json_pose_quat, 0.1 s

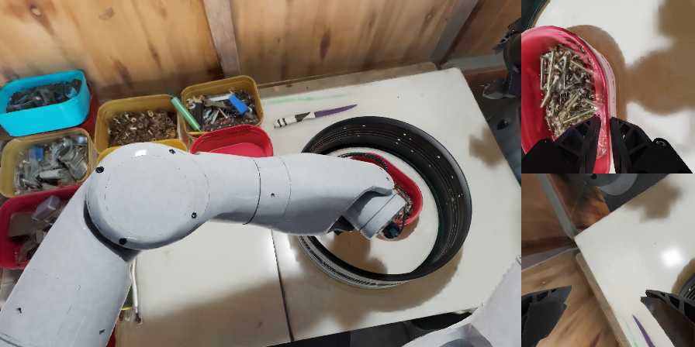R 495 -579 249, 40 -14 -91, -78 47 -42, 78. L 309 -309 68, 21 -32 -93, -49 78 -38, 8. Camera 105 -49 775, 41 -7 -91, -17 -99 0
{"right": {"position": [0.495, -0.579, 0.249], "rotation": [0.140, -0.489, 0.845, -0.166], "gripper": 0.078}, "left": {"position": [0.309, -0.309, 0.068], "rotation": [0.056, -0.274, 0.942, -0.185], "gripper": 0.008}}

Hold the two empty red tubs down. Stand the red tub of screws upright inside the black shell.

{"right": {"position": [0.494, -0.579, 0.250]}, "left": {"position": [0.307, -0.309, 0.068], "rotation": [0.052, -0.274, 0.942, -0.184], "gripper": 0.024}}
